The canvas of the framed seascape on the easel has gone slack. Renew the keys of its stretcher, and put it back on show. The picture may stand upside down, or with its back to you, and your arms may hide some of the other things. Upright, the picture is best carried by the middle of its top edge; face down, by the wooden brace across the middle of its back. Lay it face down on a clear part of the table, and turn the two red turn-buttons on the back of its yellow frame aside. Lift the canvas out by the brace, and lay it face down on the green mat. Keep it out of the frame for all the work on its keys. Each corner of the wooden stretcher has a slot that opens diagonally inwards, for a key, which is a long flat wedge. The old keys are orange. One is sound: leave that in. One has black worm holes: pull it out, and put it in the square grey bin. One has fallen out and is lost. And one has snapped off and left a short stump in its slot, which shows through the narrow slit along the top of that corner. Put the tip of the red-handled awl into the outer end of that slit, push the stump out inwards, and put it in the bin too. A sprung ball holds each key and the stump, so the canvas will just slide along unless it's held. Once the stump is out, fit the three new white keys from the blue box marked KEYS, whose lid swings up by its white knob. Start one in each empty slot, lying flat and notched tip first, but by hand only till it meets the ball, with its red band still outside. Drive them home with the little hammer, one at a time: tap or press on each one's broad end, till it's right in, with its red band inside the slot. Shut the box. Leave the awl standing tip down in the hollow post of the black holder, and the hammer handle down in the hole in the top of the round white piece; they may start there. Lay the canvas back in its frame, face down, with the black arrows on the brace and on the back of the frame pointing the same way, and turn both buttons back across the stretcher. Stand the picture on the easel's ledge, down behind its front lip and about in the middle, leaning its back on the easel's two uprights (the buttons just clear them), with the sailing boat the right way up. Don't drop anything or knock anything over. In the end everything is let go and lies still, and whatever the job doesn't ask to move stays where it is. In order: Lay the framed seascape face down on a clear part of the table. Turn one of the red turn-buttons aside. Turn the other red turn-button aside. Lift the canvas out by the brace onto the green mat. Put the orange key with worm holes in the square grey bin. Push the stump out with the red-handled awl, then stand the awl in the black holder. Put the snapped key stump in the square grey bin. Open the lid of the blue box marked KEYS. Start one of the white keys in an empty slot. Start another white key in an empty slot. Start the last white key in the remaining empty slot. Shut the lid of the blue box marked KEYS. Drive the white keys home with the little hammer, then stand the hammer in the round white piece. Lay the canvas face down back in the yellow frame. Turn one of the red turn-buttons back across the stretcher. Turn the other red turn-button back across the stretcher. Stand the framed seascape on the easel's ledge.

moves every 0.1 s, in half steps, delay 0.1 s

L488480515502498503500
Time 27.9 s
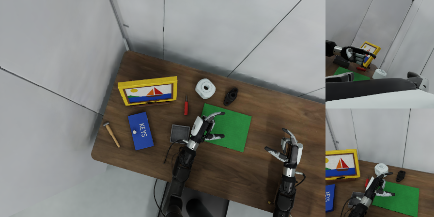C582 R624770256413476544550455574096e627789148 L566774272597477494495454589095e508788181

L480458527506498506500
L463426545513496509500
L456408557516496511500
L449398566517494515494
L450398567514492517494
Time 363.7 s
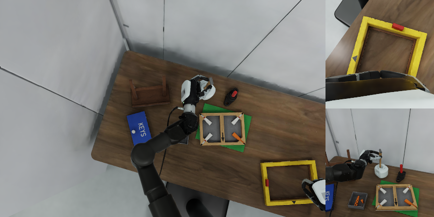C582 R654776203469595490468499595000e693712121 L550763318595506532468495595015e479731239

L502462511508498495490
L502462511508498495490
L502462511508498495490
L502462511508498495490
L501462513508498495490
L500468512507498496490
L500476507505500497490
L499480506
L499482506
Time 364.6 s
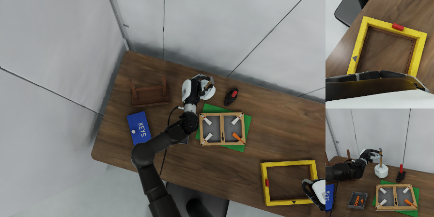C582 R654776203469595490468499595000e693712121 L550761318595504532468494595015e479730239

L502484506
L502484506
L502486503
L502488503
L502488503
L500488504
L500488504
L502488503
L501488502
L501488502
L500490504
L499490506
L500490504
L501490502
L501498502
L502510503
L501520502
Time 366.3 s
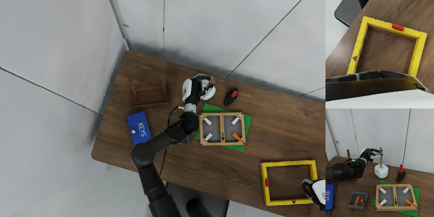C582 R654776203469595490468499595000e693712121 L551760319595503532468493595015e479731239

L500528500
L500540500
L500546500
L500538500
L500534500
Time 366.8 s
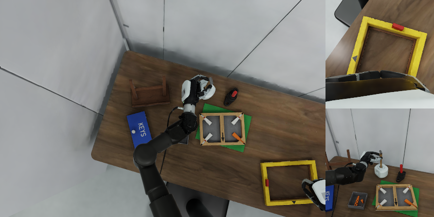C582 R654776203469595490468499595000e693712121 L550767319595503532468493595015e481735238

L500528500
L502526499
L502522499
L502518499
L503514501
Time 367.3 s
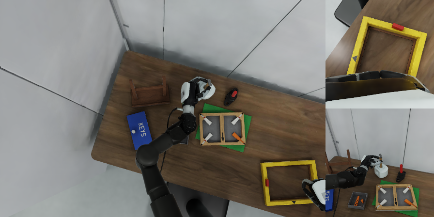C582 R654776203469595490468499595000e693712121 L550773319595503532468493594015e483739237

L501514502
L501514502
L500512500
L502508499
hold
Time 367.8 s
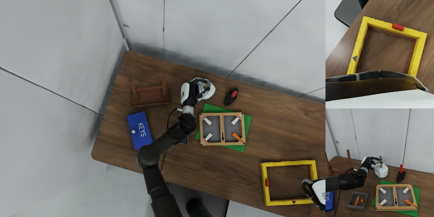C582 R654776203469595490468499595000e693712121 L550777319595503532468493594015e484741237

hold
L501496502
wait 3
L500502500
L500506500
L500506500500500500514
L502504499
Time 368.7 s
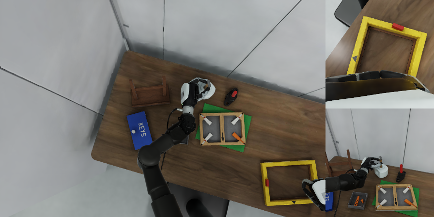C582 R654776203469595490468499595000e693712121 L550777319595502532468493594016e484741237

hold
L500502500500500500492
L500502500500500500492
hold
hold
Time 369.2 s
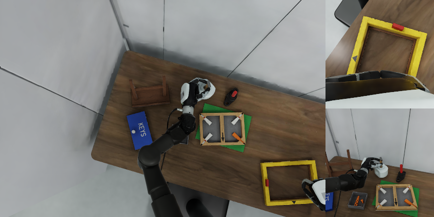C582 R654776203469595490468499595000e693712121 L550778319595502532468493594017e484742236

hold
hold
L494496499500500500527
L490488499500500500527
L491490501500498500514
L492494503500498500505
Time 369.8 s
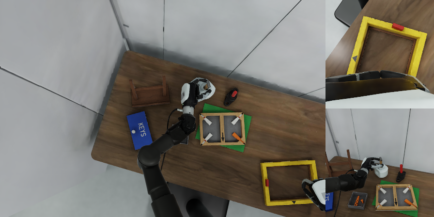C582 R654776203469595490468499595000e693712121 L551777318595502531469493595033e484741236

L494496502
L495496503
L495498503
L495498503
L495498503
L495498503
L495498503
L497498502
L497498502
L496498500
L497498502
L495498503
L495498503
L497498502
R483496514503492498514 L475494495
R465494527508486495506 L455490489
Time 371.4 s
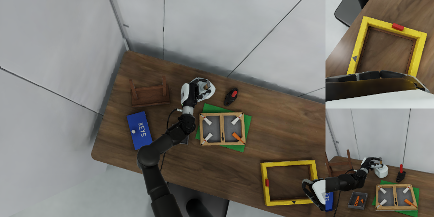C582 R654776203470595490467500594000e693713122 L550777318595502531469493595034e483741236

R444490543515478493500 L445490488
R432488546516476495500 L449492490
R442488542512478497506e493576538 L461492492
R440490543513476494508e488578541 L478494495
R439490549516476492505 L488498500
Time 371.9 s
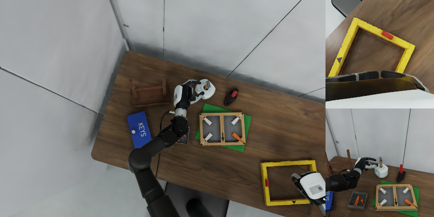C582 R643775211478597494452495587004e692726129 L542775315595503531469493595034e476738234

R443490544514480496500 L496498500
R442494542513478494507 L497498502
R439498546513476491507e477562560 L497498502
R443498541511478495505e475558554 L497498502
R442498542511478495508
